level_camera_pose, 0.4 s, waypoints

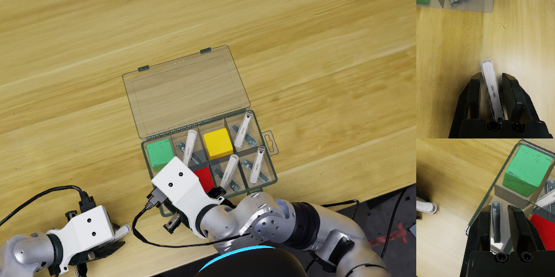R -61 874 171, -53 68 50, 68 0 73, 18. L -149 907 101, 63 73 25, 36 0 -93, 23. Camera 918, 0 96 28, 100 0 0
R485719293447568550568500573018 L463727275563573525536500407023

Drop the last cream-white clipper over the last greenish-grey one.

R485717293447568550568499573017 L462728275562574526539500408000
